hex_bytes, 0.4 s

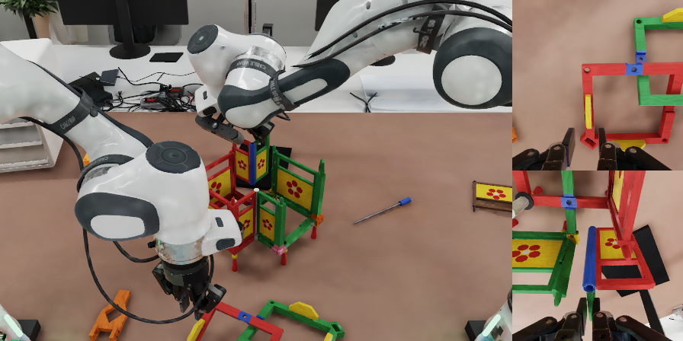R 14 583 947, 32 86 41, -77 -2 63, 7. L -111 678 503, 0 100 8, 90 4 -44, 25. Camera 817, 0 59 81, 100 -1 0

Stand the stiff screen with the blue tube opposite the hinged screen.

84A7D084C84081583FFFF8008008007FE809804B2C
